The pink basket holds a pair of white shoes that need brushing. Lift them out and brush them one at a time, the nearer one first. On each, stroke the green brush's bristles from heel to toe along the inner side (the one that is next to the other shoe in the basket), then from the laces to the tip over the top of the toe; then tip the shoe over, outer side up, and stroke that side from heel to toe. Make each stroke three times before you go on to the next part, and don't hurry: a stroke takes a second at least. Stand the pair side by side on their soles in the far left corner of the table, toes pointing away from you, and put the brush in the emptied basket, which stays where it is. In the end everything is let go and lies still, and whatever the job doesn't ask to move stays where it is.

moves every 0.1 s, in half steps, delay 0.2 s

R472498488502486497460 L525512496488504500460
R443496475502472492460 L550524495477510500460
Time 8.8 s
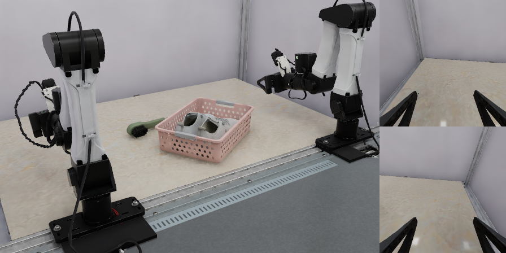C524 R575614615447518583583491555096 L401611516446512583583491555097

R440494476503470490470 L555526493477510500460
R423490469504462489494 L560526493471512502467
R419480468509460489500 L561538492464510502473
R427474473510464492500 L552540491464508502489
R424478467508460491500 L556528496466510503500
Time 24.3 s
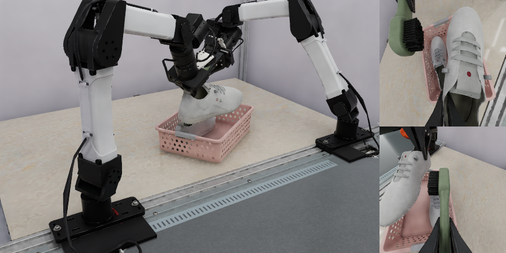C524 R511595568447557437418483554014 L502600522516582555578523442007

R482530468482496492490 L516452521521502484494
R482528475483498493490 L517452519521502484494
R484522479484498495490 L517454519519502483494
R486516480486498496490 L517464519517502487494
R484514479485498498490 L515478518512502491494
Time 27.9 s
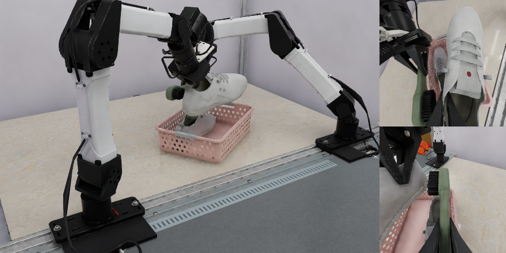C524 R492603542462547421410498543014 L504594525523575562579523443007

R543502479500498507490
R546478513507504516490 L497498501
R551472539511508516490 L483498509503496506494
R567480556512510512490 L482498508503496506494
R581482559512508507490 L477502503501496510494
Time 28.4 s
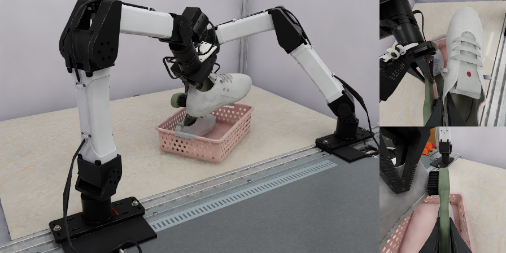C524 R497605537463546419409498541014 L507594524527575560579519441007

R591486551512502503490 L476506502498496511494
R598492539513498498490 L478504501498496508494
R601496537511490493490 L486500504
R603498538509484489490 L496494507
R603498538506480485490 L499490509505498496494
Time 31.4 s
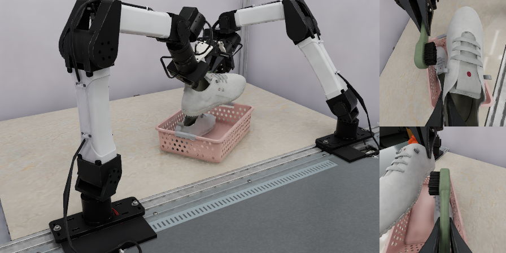C524 R511598564451551429415491552014 L503595525523576561579522443007

R429520439489492496490
R433522440488492493490
R436522435489492496490
R440522432490490497490
R446518431491490499490
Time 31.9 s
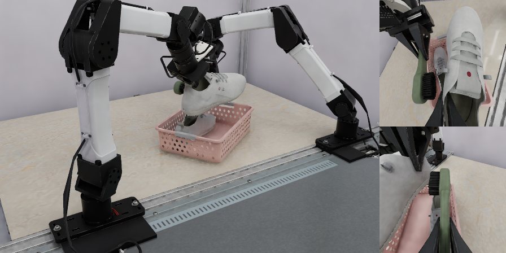C524 R498601551458549423412496546014 L503594525523575561579522443007

R482508436495492504490
R525504443498494508490
R542502460500496507490
R547476500507502516490
R549468536512508519490 L488500505502496504494
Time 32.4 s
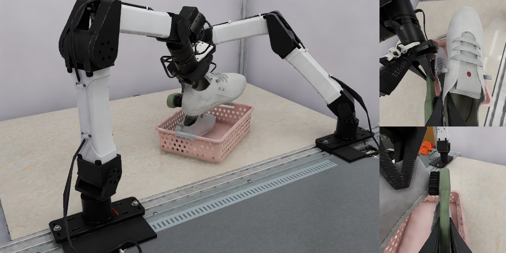C524 R496607537465546418409503541014 L506594524526576560578520441007

R562478553512510514490 L482504508501494505494
R580482557512508507490 L476510505499492509494
R588484552513502505490 L472516500497492512494
R595490540513498501490 L472516500497494512494
R599494537510490494490 L477512500499494509494
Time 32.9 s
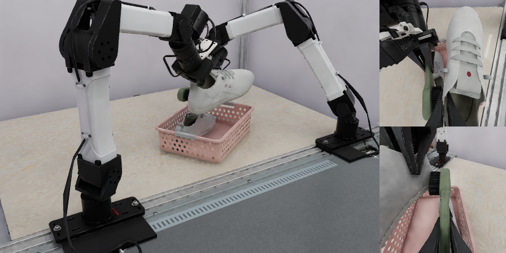C524 R504603545456546423412495547014 L508593524529574561578519441007

R601496541511486490490 L480510502499494506494
R601496541508480486490 L482508503500494504494
R593492548510484492490 L484508504500494504494
R588496552510488494490 L485508503500494504494
R585504553510492494490 L485508503498494503494
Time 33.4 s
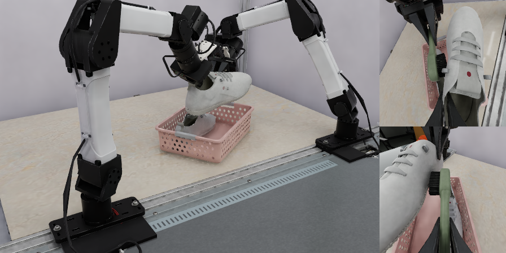C524 R516599557455550426412489547015 L506593524526575561578521441007

R587504554513500498490 L487508502499494502494
R589502555518508501490 L487508502499494502494
R584502543518510501490 L490508501497494501494
R593496536514512496490 L491506499
R593492536510514494490 L493506500
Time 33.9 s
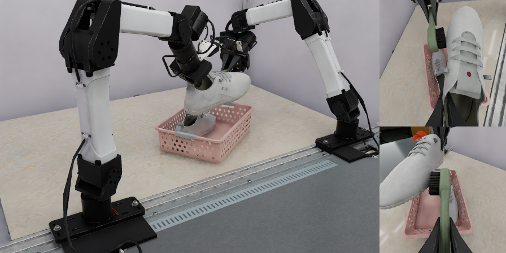C524 R527598571448551432416483552015 L506594524525575561577522441007

R593498532502514489490 L495504501
R549502531497510489490
R499502525494502490490 L510498499
R464502525495498492490 L521496496501508494494
R438512510492494493490 L530496492501512491494
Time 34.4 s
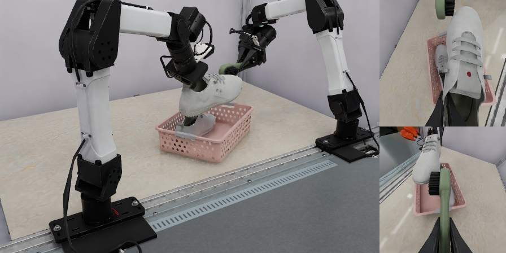C524 R539594581438552442425480562015 L501595525519577562580524446006

R428520492489496491490 L533496492501514491494
R424518479488496493490 L532494493502512492494
R425518462490496494490 L526492495501512494494
R427520455489494496490 L518494497500508496494
R432526450489494496490 L515496495501508498494
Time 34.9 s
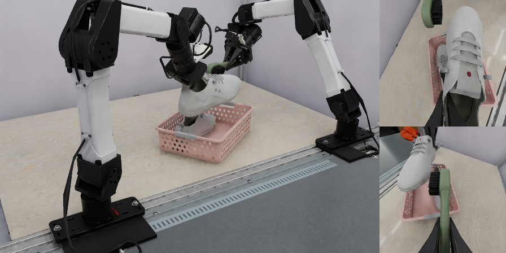C524 R526594582441553439422482559014 L501595526519576562581524446006

R436530444488494493490 L509496496
R442534438488494493490 L505496499
R447532436488492493490
R443530436488492493490
R438530436488492493490 L497498501
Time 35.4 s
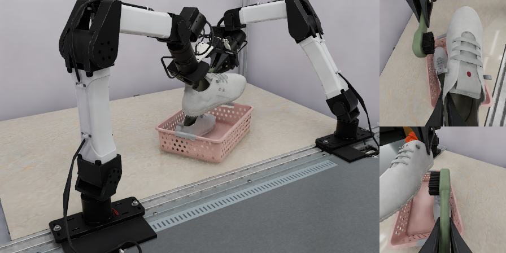C524 R515597570447552432417488555014 L504595525523576561579522443006

R433526440489492496490
R428518441490492497490
R428516441489492496490
R432520441488492493490
R438524436489490496490
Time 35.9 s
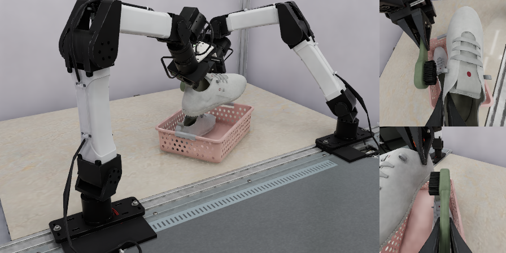C524 R503600556455550426413494549014 L504595525523576561579522443006

R442524429490490497490
R447520429491490499490
R485508435495492504490
R522502443498494508490
R540500461499496509490
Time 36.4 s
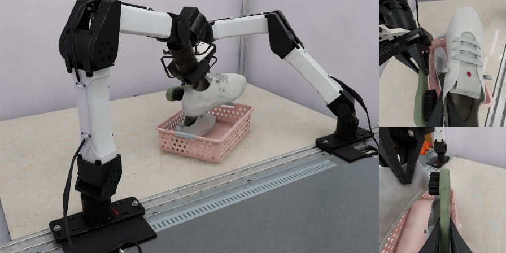C524 R493603542462547420409499542014 L504595525523575562579522443006

R547476500507502516490
R550470537512508519490 L487500506
R562476553512510514490 L482504508500494504494
R580480557512508507490 L476510505498492508494
R588484552512504503490 L472516500496492511494
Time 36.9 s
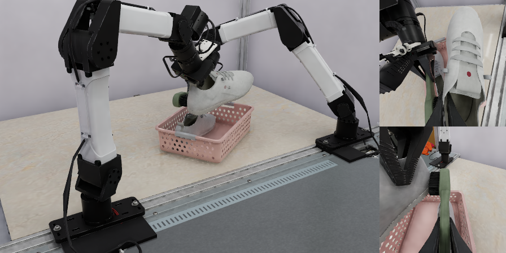C524 R499605539461546420410497543014 L508593524529573562578519440006

R595490540512498500490 L472516500496492511494
R600494538510490494490 L477514500495494509494
R602498539509484489490 L482510503497496505494
R602498539508480486490 L490504506
R594494546510484492490 L491502507
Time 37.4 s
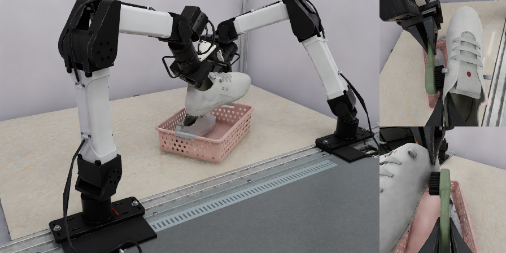C524 R511601552454548425413492548015 L506594524526575561578521441006

R589498550509488493490 L491502507
R585504553509490493490 L491502507500494500494
R587502554514500496490 L493502508500494500494
R591504554516508500490 L494502506500494500494
R588508540514510499490 L495502504500494500494
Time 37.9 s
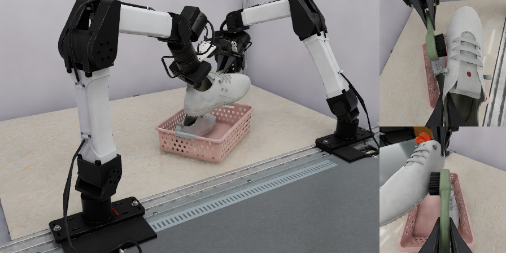C524 R522597565452551429413484547015 L505594524526576560577522440006

R593500536514512496490 L500500504501494498494
R593496536510514492490 L499500506501494498494
R590500532504514489490 L501500505500494496494
R553504532498510487490 L504498505
R516504524497502489490 L512498503
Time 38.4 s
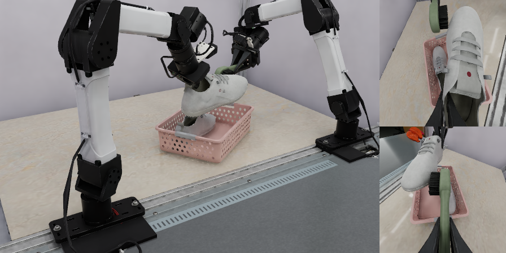C524 R536595578440552439422479559015 L503595524522576561578524442006

R487504518496496491490 L520498498500504496494
R486512512496496491490 L524498495499508495494
R485520503493496491490 L526498495499512495494
R484520495493496491490 L526498495499512495494
R480514495495498492490 L524496495500510496494
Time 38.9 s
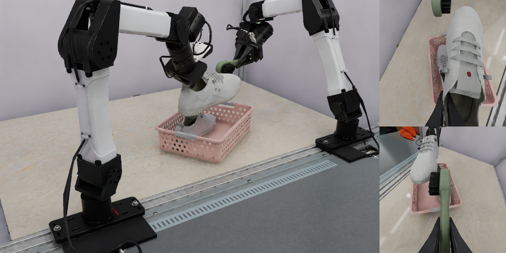C524 R536593584438553442424479562014 L501595525518576562581524447006

R479512497495498492490 L520496498500508496494
R481514496495500492490 L513494498502506497494
R481514500494500494490 L510494499
R481516500494500494490 L507496500
R479514504 L503496499
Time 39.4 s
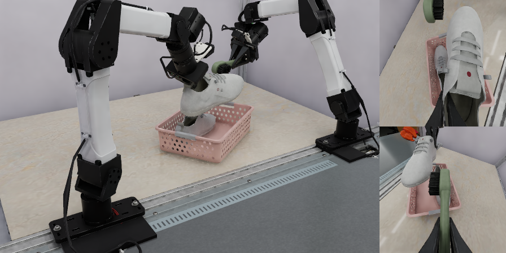C524 R533593583440553440423481561014 L502595525521576561580522445006

R483514501
R490512501
R494512499
R496512500
R496514500
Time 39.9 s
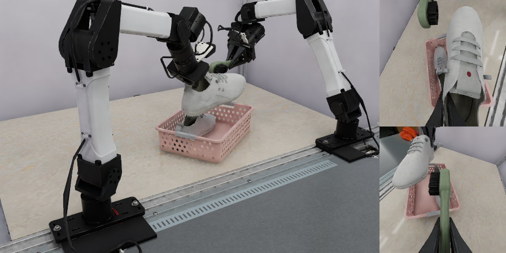C524 R530593584440553440423482561014 L503595525523576561580522444006

R496514500
R496512500
R497508501
hold
hold
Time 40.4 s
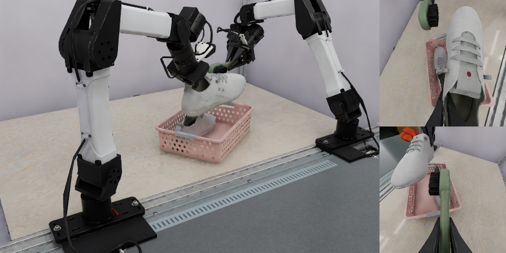C524 R530595583441553439423484561014 L503595525523576561580522444006

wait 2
R492480490511500513490 L494500499499506495494
R485462482522500525490 L488500500495510488494
R475448479532500535490 L484502500493516484494
R469430477540502542490 L478504498491516481494
R463420488543502549490 L475508495492518479494
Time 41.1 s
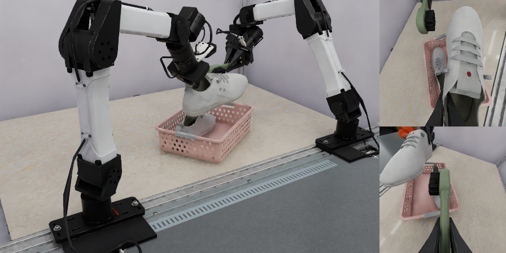C524 R528595583439553441423479560014 L504595525526576560578520441006

R459428494543504549490 L481512489490520478494
R461438495543504546490 L479518488488522477494
R463442492544504544490 L477518491488522477494
R468436488545502545490 L474524494485520477494
R469430489550504546490 L472530493483520478494
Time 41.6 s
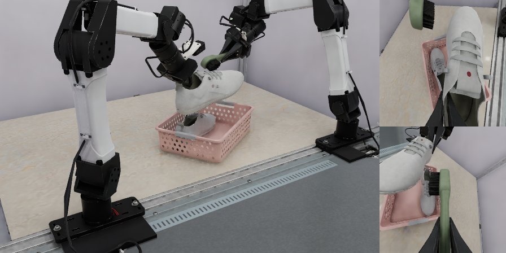C524 R523585578427549452432449552014 L498595527538574555576508435006

R471430490550506546490 L475538492481520477494
R471432490551506547490 L476550490477520477494
R470434492551508547490 L476544490475520476494
R471434494551510547490 L475530487476520474494
R470434496551510547490 L474516485480520472494
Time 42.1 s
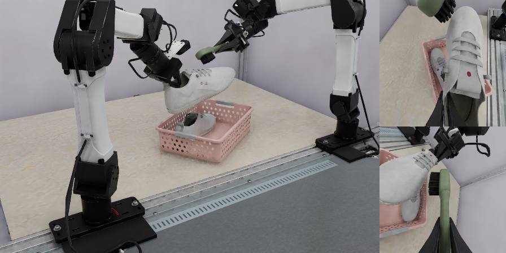C524 R518574571416538461449421534014 L490596530550572548572496431006

R467432497552510549490 L477500484482522471494
R465434496552510549490 L479494485483522469494
R466438494550510548490 L481494484483522469494
R461454491543508537490 L481502484482518471494
R458468489539504528490 L482504483481514473494
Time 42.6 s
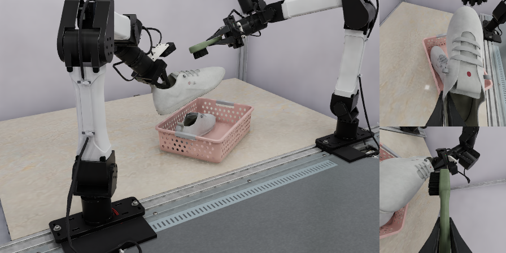C524 R513567565410527465466407515014 L483597532559569542567487427006

R455480490529502517490 L491504483483512478494
R456492495523500509490 L500502481485510482494
R456496504516502505490 L505502480487508483494
R464492509514504504490 L508504479487506483494
R472492509512506503490 L506504478486506485494
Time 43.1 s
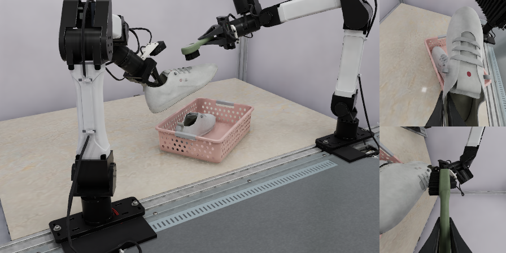C524 R506566558410523462475403501014 L478597534564566539564482426006

R476490509512508503490 L506506478486506485494
R475490511512508503490 L508506479486506485494
R477492512511508502490 L508506479486506485494
R477492512511508502490 L508506479486506485494
R477494512511508502490 L507506481488506486494
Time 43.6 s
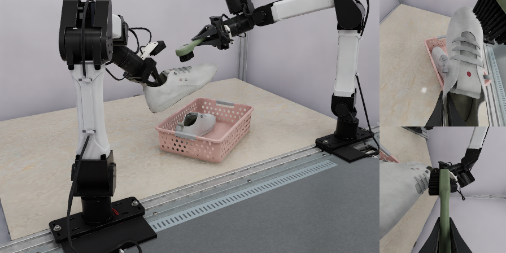C524 R502566556412524459475403498014 L478597534565566539564481426006

R480494514510508503490 L509502485490504489494
R485494517510510503490 L509498489495504492494
R491492520510510503490 L509496493499504495494
R492490518509510505490 L505496496
R492488518509510505490
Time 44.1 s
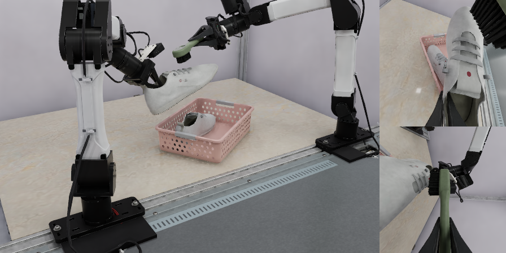C524 R500566555413525458473404498014 L479597532569564534561473426006

R492490518509510505490
R492490518509510505490
R494490515509508505490
R495490509506506506490
R497490505504502505490
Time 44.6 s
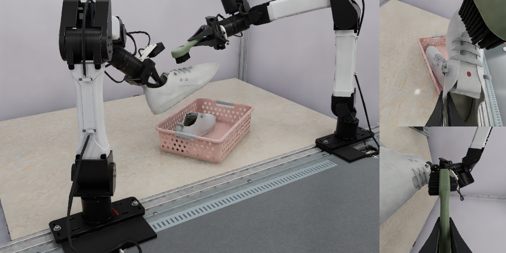C524 R499566557412526461473404496014 L479597531570563533560472425006

R499490502
R501492498
R501494498
R501494498
R501496498
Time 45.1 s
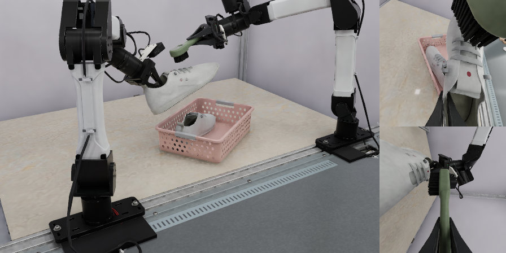C524 R498566558411526463474403495014 L479597531570563533560472425006

R501496498
hold
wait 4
R517526491
R532550484498498499490
R547572479498496496490
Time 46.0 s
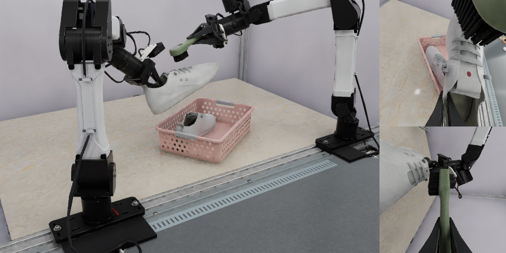C524 R498565558410525463475403494014 L479597531570563533560472425006

R555568486499498490490
R554548499501500487490
R558548511503504479490 L500498504
R564548522505510475490 L501496503
R566538523504514481490 L501496503
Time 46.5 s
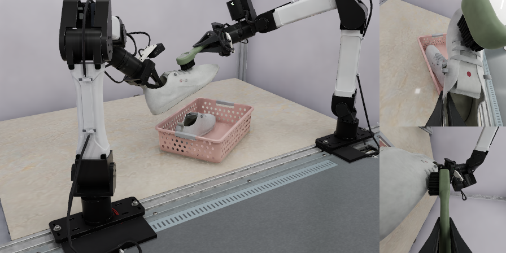C524 R504571556411525463476403492014 L479597531570564533560473425006

R566528523502516489490 L501496503
R558524520498516496490
R549518520494514503490
R543518518491512507490
R541516517488512512490 L503498499
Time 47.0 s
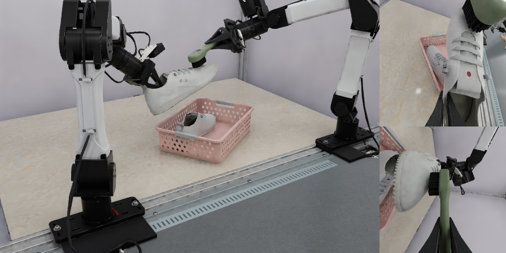C524 R513569559409526469476404490014 L479597532569564534561474425006

R540514514485510514490 L503498499
R541514513484510516490
R541512510483510518490
R541510510484510519490
R547514511481510517490
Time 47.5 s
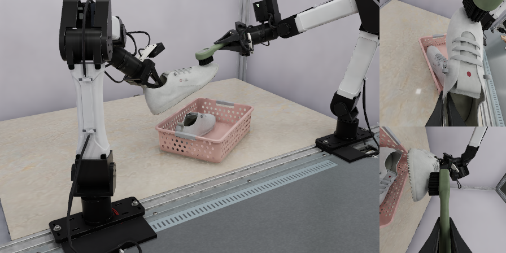C524 R520570562405516474484401495014 L479597532569563534561474425006

R551518516480510514490
R523488523485508503490
R494454529489504491490
R456448516495498485490
R431466503498494480490
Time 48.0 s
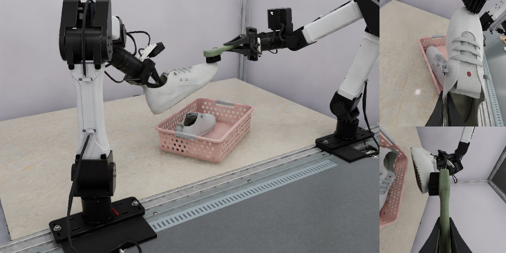C524 R527570565403506478493400503014 L479597532570563534560473425006

R434522494495494474490
R429562479493492465490
R430564477496492467490
R436548478500494472490
R436546471503490476490
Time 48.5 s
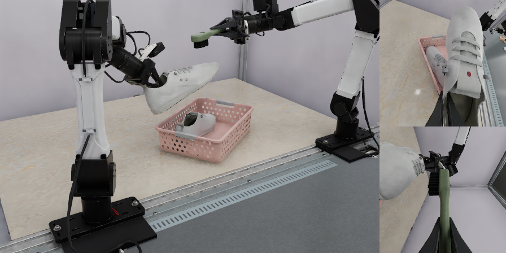C524 R515559564405511471489401499014 L479597532570563534560473425006

R435550469504488477490
R442550473502490480490
R477572477500494481490
R516592481499498483490
R528584488497502485490
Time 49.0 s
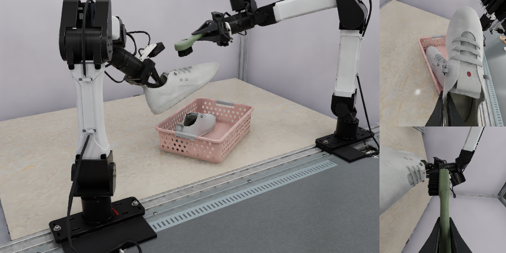C524 R502563557410519462482402494014 L479597532570563534560473425006

R538576499500504481490
R542548511504508481490
R554546518506512478490
R562548525506516474490
R565536531505518480490
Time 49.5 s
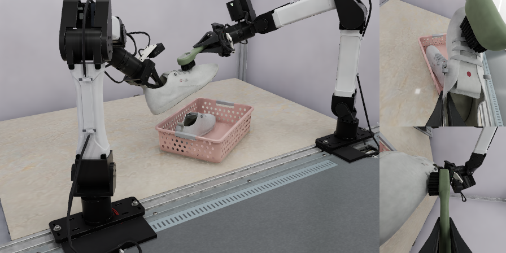C524 R504571555411524461477403493014 L479597531570563533561473425006

R562528532503520488490
R556524526498518496490
R549518520495516501490
R543518518491514507490
R541516517488512512490
